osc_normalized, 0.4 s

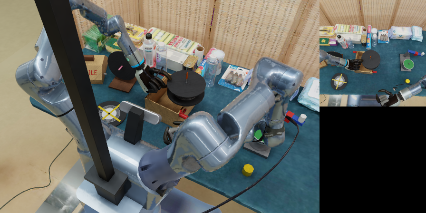R 190 -54 232, 58 77 -27, -80 46 -40, 18, tips -16 98 112, -35 114 139, -40 79 99, -55 78 85, -68 79 71. L 418 58 191, 36 -93 -1, 2 2 -100, 18, tips -7 99 114, 12 113 144, 17 79 86, 33 80 75, 51 81 70. Camera -310 -278 963, 58 31 -76, 47 -88 0

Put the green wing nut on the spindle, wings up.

[0.000, 0.000, 0.000, 0.000, 0.000, 0.000, 0.53, -0.002, -0.002, 0.006, -0.001, 0.006, 0.002, 0.000, 0.000, 0.000, 0.000, 0.000, 0.000, 0.000, 0.000, 0.000, -0.026, 0.075, 0.005, 0.000, 0.000, 0.000, 0.52, 0.000, 0.000, 0.000, 0.000, 0.000, 0.000, 0.000, 0.000, 0.000, 0.000, 0.000, 0.000, 0.000, 0.000, 0.000]
